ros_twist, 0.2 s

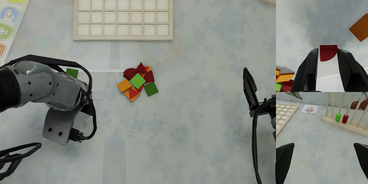R 275 -232 110, 93 19 -32, 20 -98 -1, 82. L 220 132 16, 3 0 -100, 33 94 1, 25. Camera 151 5 686, 13 1 -99, 3 -100 0

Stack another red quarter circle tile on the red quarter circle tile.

right_twist: {linear: {x: 0.000, y: 0.000, z: 0.000}, angular: {x: 0.00, y: 0.00, z: 0.00}}
right_gripper: {position: 0.082}
left_twist: {linear: {x: -0.001, y: -0.002, z: -0.002}, angular: {x: 0.00, y: 0.00, z: 0.00}}
left_gripper: {position: 0.038}
